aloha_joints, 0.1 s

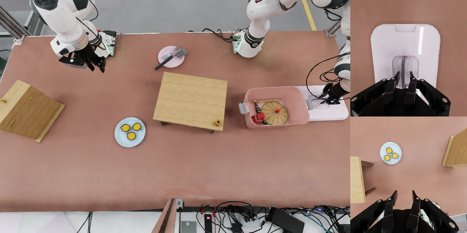R joints 55 -30 -26 -138 -13 109 47, 365 -353 338, 0 0 -100, -18 -98 0, 49. L joints 17 27 25 -124 -22 147 -33, 405 914 48, 0 0 -100, 100 3 0, 35. Camera 869 35 1046, -34 -2 -94, 0 100 -2
[0.298, 0.472, 0.444, -2.162, -0.377, 2.564, -0.583, 0.39, 0.952, -0.528, -0.446, -2.404, -0.230, 1.907, 0.822, 0.55]

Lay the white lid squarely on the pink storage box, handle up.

[0.298, 0.472, 0.444, -2.163, -0.377, 2.564, -0.583, 0.35, 0.952, -0.528, -0.446, -2.404, -0.230, 1.907, 0.822, 0.54]
